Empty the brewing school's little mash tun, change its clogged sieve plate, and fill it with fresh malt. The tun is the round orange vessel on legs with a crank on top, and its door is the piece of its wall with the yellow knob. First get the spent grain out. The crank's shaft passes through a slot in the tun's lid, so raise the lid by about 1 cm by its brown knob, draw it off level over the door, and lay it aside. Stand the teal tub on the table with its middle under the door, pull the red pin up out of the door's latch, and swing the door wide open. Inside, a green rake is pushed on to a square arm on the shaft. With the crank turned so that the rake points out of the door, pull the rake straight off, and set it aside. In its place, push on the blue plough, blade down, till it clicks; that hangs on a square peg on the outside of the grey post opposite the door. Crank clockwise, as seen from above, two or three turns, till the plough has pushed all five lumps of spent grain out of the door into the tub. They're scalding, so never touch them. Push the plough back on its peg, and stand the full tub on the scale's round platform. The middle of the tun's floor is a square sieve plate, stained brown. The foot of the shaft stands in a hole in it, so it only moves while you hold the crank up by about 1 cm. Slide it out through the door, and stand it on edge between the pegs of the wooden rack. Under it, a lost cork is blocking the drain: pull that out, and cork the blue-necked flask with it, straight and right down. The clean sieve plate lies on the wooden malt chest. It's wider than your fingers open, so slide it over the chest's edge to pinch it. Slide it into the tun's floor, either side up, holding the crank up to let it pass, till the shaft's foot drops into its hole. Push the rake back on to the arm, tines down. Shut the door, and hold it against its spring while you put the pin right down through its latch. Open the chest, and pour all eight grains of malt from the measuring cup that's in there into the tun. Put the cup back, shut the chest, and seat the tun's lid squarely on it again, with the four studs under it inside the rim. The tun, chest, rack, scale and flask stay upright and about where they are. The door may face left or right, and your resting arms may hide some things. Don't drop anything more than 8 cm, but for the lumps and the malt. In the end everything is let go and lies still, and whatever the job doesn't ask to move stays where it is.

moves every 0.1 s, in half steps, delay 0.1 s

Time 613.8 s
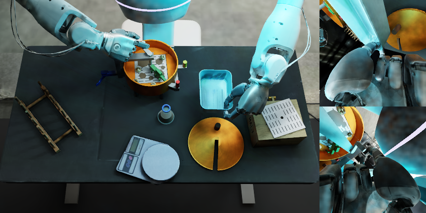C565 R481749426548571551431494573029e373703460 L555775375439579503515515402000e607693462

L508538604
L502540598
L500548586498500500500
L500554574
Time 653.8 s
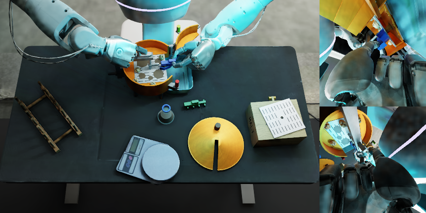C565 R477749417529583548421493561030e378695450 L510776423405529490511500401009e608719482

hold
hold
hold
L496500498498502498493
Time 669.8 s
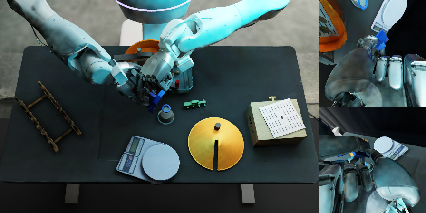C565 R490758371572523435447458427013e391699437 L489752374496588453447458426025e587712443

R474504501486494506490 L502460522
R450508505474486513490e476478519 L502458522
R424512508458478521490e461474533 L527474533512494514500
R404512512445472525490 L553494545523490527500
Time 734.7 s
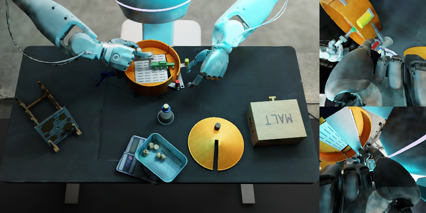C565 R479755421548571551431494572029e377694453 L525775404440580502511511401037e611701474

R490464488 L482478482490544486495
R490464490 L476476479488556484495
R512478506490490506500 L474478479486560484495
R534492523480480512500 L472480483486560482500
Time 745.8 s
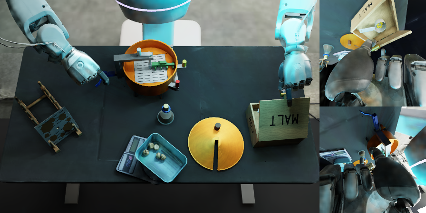C565 R445757393521597511447501585035e370689465 L607758372512595470524468408028e614692486

L504446422520488506500
L502458416520490506500
L502468412522488508500
L502482410522488510500
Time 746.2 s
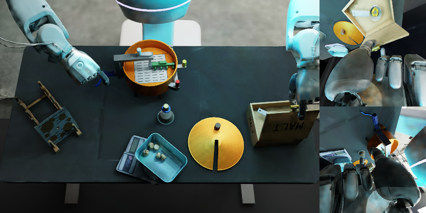C565 R445757393521597511447501585035e370689465 L610749355509599488535486407025e608692467

L502492408522490510500e427510376
L500500422518492508500e420510388
L493508440516494506500
L495502468508496502500
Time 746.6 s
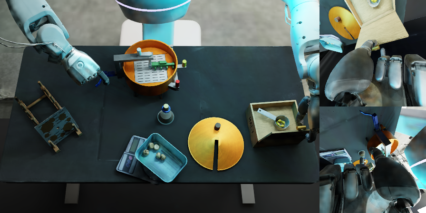C565 R445757393521597511447501585035e370689465 L612749338503600503542502409025e596693447

L490500490
hold
hold
hold
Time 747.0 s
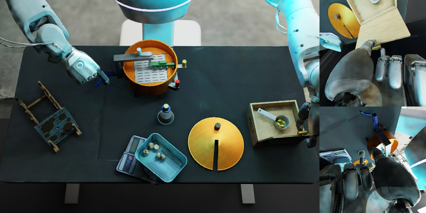C565 R445757393521597511447501585035e370689465 L611749337503600503542502409025e592692442

L502470498
L502440498
L493452524498514498500
L483476550498526496500
L484510578498536494500
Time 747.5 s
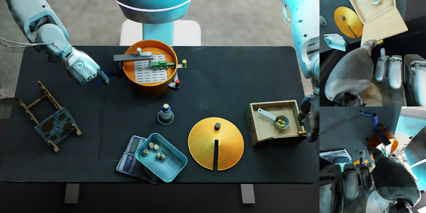C565 R445757393521597511447501585035e370689465 L608740342504600502533501406025e597689449

L476536594498546492500
L482568584502544492505
L485590568502540492505
L485602560502538492505
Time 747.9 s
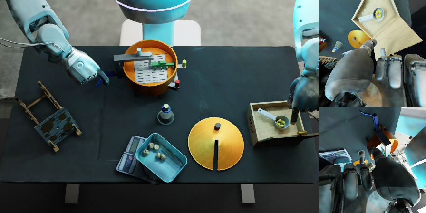C565 R445757393521597511447501585035e370689465 L603754360511599499499499400026e608691463

L487606552504536494500
L489602544504534494500
L489598540504530494500
L491572528502522496500
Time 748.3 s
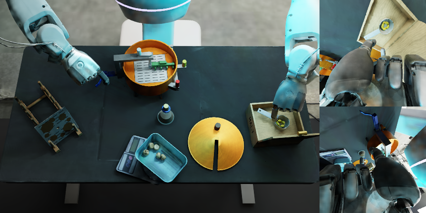C565 R445757393521597511447501585035e370689465 L600776370516599498473502404029e609695466

L496550518502514498500
L498524508502506498500
L498506504
hold
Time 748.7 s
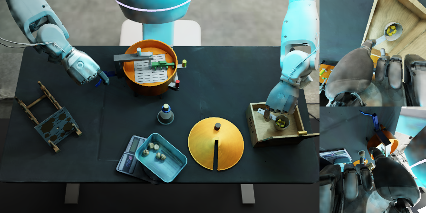C565 R445757393521597511447501585035e370689465 L599782372517599498467504406029e608697465

hold
hold
L500516500
L500534500
L500538500
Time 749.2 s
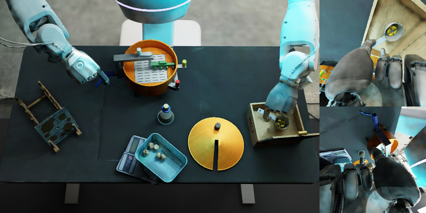C565 R445757393521597511447501585035e370689465 L599786372517599498467504406029e608698464

L500534498
L500518498500500502469
L498504500500500502469
L500500500500500500485
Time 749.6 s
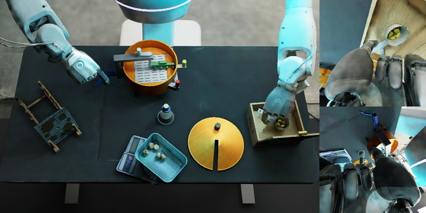C565 R445757393521597511447501585035e370689465 L599790372516599498467504406017e607699463

L500500500500500500485
L500500500500500500485
hold
L500470502
L498442502
L500436498
L502440500
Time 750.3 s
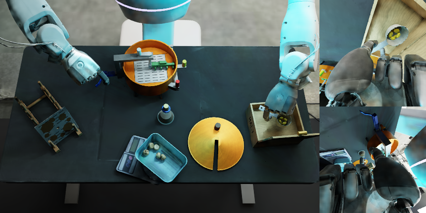C565 R445757393521597511447501585035e370689465 L599781372516599498467504406017e608697465

L502466500
L500492498
hold
hold
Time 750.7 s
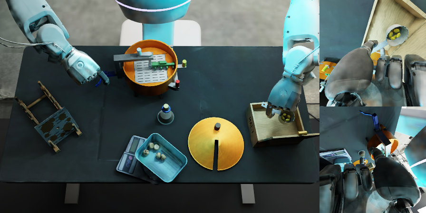C565 R445757393521597511447501585035e370689465 L599777372516599498467504406017e609694467

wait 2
L500492500498500498490
L500484500
L472472511506500502490
L442466521512500504490
L419462528514502506490
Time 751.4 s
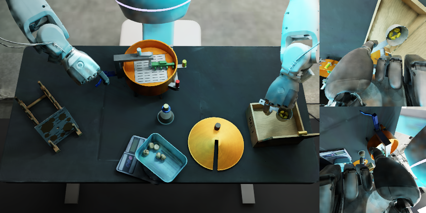C565 R445757393521597511447501585035e370689465 L592771375515599502467507406017e610693469

L403460536516502508490
L399462536516502508490
L397464536518502508490
L395466538518504508490
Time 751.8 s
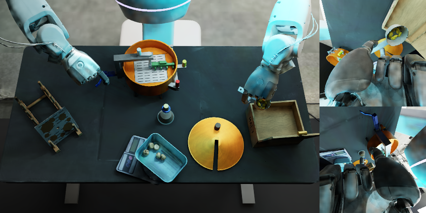C565 R445757393521597511447501585035e370689465 L570763383509598516465518408017e610691468

L397466538518504508490
L397466538518504508490
L395468538518504506490
L395468538518504506490
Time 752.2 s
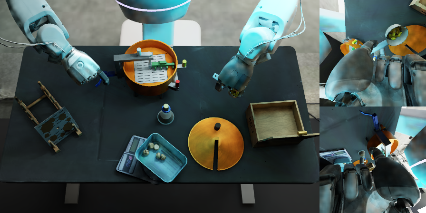C565 R445757393521597511447501585035e370689465 L547756392504595529461529412017e607690463

L395468538518504508490
L395468538518504508490e471482453
L395470538518504506490e465476451
L395468538518504506490
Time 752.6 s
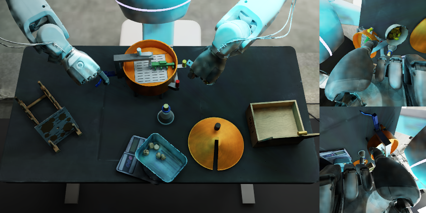C565 R445757393521597511447501585035e370689465 L524749400499590543457538418017e601688453

L395468540518506508490
L395468540518506506490
L395468540518504506490e445472449
L395468538518504506490e439466453
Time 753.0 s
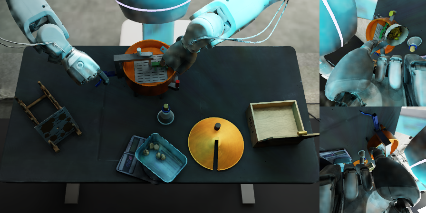C565 R445757393521597511447501585035e370689465 L500742410495583556452547426017e591685442

L397468538518504506490
L397468538518502506490
L395468538520502508490
L438484509534488513490
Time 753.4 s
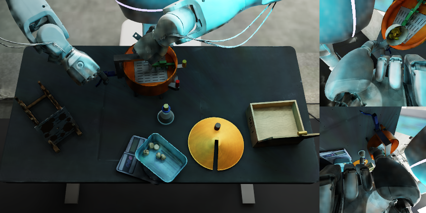C565 R445757393521597511447501585035e370689465 L478735418492573568448555435017e579682434

L480498478546474517490e490510494
L501508468546470521490e508520502
L509510464544470523490
L515514464543470525490
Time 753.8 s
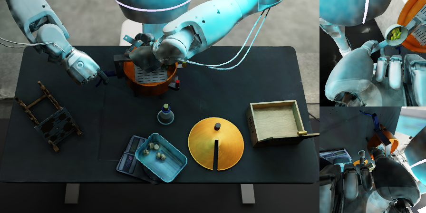C565 R445757393521597511447501585035e370689465 L476735412466543584451568446017e577686433

L519516466541470527490
L523518468539470531490
L525520471539468533490
L529518475537468535490
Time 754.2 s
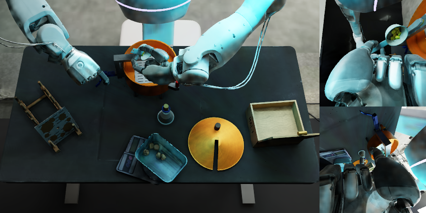C565 R445757393521597511447501585035e370689465 L480739405441505581446571456017e582698436

L531514477535470537490
L532512479531470539490
L534514483529470541490
L534516487527470543490
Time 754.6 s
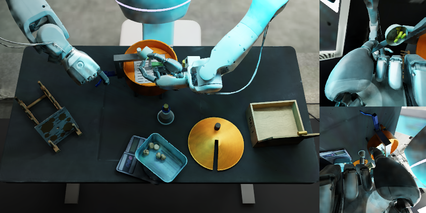C565 R445757393521597511447501585035e370689465 L487741401429467562435564459017e587710442

L534518491525470543490
L526516495519476532490
L520512498513482524490
L510504498506490514490
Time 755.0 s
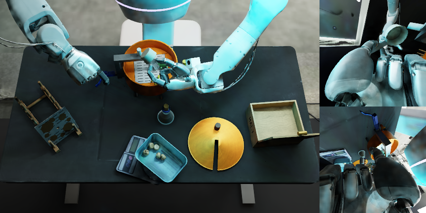C565 R445757393521597511447501585035e370689465 L493744399432440542427552455017e588718447

hold
hold
hold
hold
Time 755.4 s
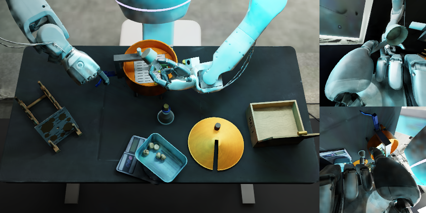C565 R445757393521597511447501585035e370689465 L493744399432439541427551454017e588720448

hold
hold
hold
hold
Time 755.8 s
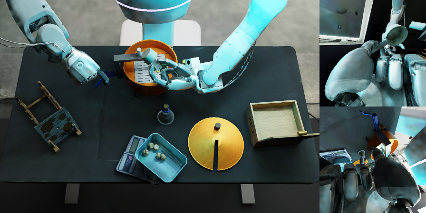C565 R445757393521597511447501585035e370689465 L493744399432439541427551454017e588719448

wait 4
L492494502494510486490
L482488502487520474490
L472482505477528461490
L464482511471534449490
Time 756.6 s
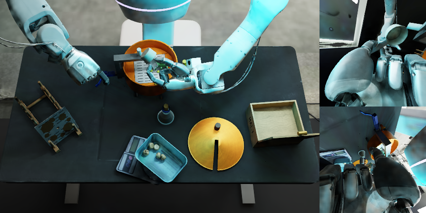C565 R445757393521597511447501585035e370689465 L490742400429458556432560458017e587713444

L462482517465536449490
L461484523461538451490
L463480529457538455490
L467478533453538457490
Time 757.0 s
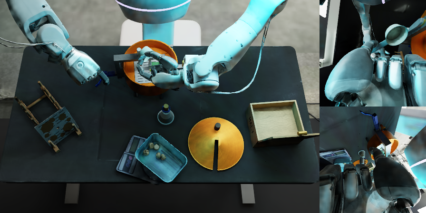C565 R445757393521597511447501585035e370689465 L481739405441505580445571456017e584699437

L502488522453532461490
L532500509453526465490
L576518486461514473490
L613532466466504481490
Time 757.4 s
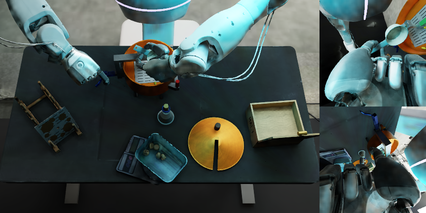C565 R445757393521597511447501585035e370689465 L488740406464546581454566441017e584689437

L623538463468502483490
L623538463468502483490
L623538463468502481490e545482545
L623538465468502481490e539480543
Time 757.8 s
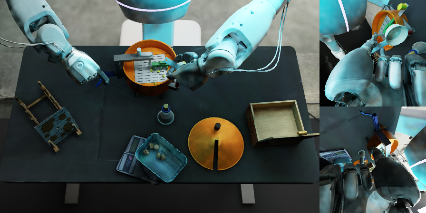C565 R445757393521597511447501585035e370689465 L516749398473570567461556426017e595687446

L621534465466502483490
L621536465468502483490
L621536465468502481490
L623538463468502481490
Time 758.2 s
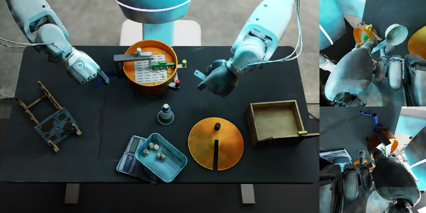C565 R445757393521597511447501585035e370689465 L543757389486587547466540415017e603686455

L623538463468502483490
L621538465468504483490
L621538465470504481490
L623540465470504481490
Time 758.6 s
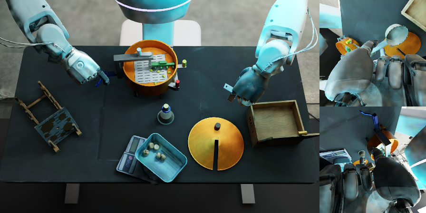C565 R445757393521597511447501585035e370689465 L570765381500597524468522408017e607687462

L621542465468504483490
L619544467470504483490
L597542474476504485490
L574540482480502488490
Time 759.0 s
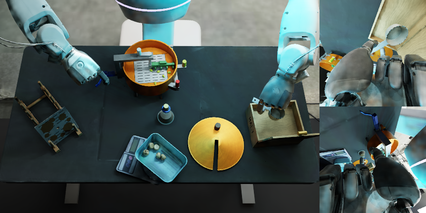C565 R445757393521597511447501585035e370689465 L594774373513599501466506406017e608690465

L538540491490500494490
L508542498
L498540500
L500540500
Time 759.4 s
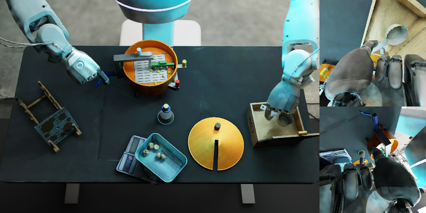C565 R445757393521597511447501585035e370689465 L599783372515599497466502406017e607693462

L500538500
L498536500
L500520500
L500504500
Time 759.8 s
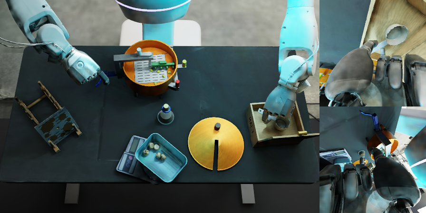C565 R445757393521597511447501585035e370689465 L599790372515599497466503406017e606696460

hold
hold
L500500502500500500516
L500500502500500500516
L500466502500500500511
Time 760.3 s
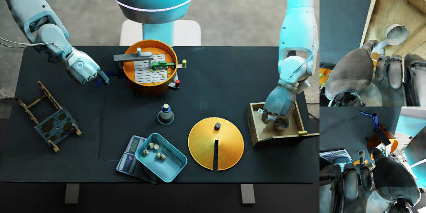C565 R445757393521597511447501585035e370689465 L599790372515599497466503406026e606695461

L500432500
L501404476496490500507
L499390456494478500507
L497384442492474500510
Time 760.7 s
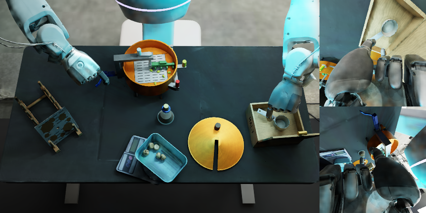C565 R445757393521597511447501585035e370689465 L599770367516599497474501403033e607690463

L497382436492472500508
L496398420494468498510
L498414404496466496508
L496468414500472496500
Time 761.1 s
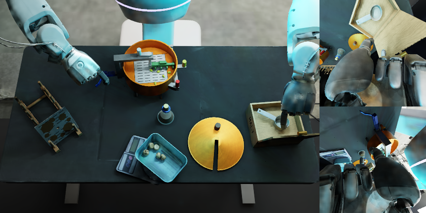C565 R445757393521597511447501585035e370689465 L600748349518598497499497400047e603686456

L494516426504478496500
L495536466504490498500
L492538500
L502536510
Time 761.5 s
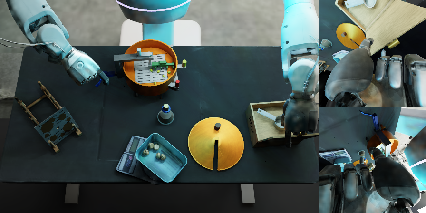C565 R445757393521597511447501585035e370689465 L599753341520598500508498400047e595687445

L500532508
L500516504
L500504502
hold
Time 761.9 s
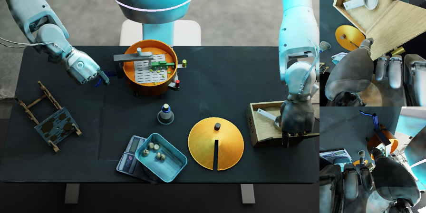C565 R445757393521597511447501585035e370689465 L599757342520598500508498400047e596688446

hold
L497492530
L495486562
L500488582502498500500
